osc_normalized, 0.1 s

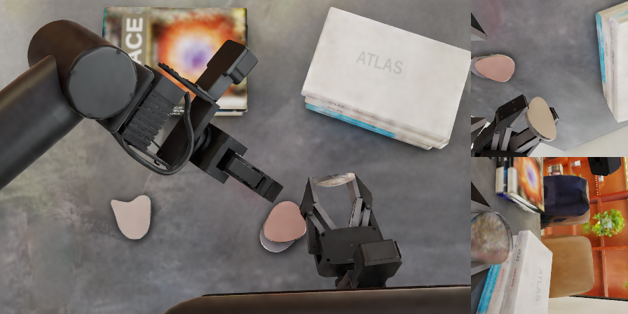R 293 -101 99, 96 11 -27, 10 -99 -8, 53. L 301 3 111, -30 -63 -72, -53 -52 67, 79. Camera 154 38 911, 22 -1 -98, -2 -100 0

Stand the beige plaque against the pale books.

[0.027, -0.102, -0.045, 0.025, 0.051, -0.089, 0.24, -0.024, -0.036, -0.057, 0.085, -0.108, 0.033, -0.50]
